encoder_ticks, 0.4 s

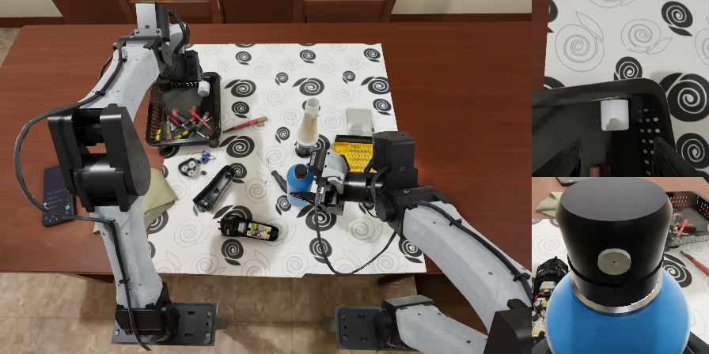R joints 9 73 33 -5 -57 -48, 262 -46 145, 25 89 -38, 97 -22 13, 52. L joints 2 130 113 -36 9 -3, 585 223 117, 59 -13 -79, -2 -99 16, 45. Camera 6 5 703, 43 3 -90, 2 -100 -2
2147,2882,2426,1994,1394,1506,52,2068,3523,3331,1633,2150,2013,45

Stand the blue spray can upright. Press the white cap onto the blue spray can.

2140,2944,2365,2083,1331,1545,12,2072,3550,3312,1641,2156,2003,45
